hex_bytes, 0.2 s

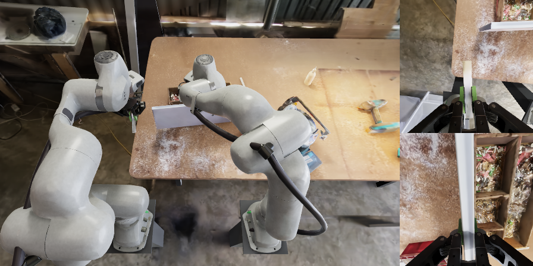R 25 1041 690, -2 100 3, -13 -3 99, 16. L -264 884 533, 0 100 0, 99 0 15, 13. Camera 1229, 1 89 46, 100 -2 0

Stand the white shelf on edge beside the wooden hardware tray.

8027FE82B800800800FFE800800800800800800FFF
